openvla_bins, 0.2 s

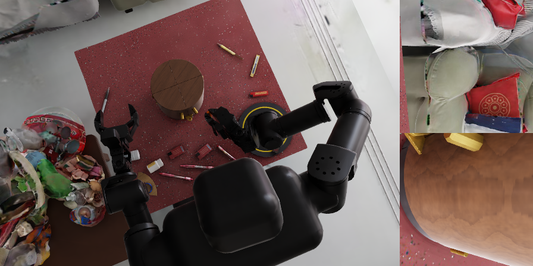R 40 -76 1280, -51 -43 75, 72 -69 10, 13. L -294 -98 1100, -21 -89 40, 98 -22 2, 94. Camera 1349, 0 -13 -99

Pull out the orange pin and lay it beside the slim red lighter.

143 116 135 106 148 127 0 128 128 128 128 128 128 255
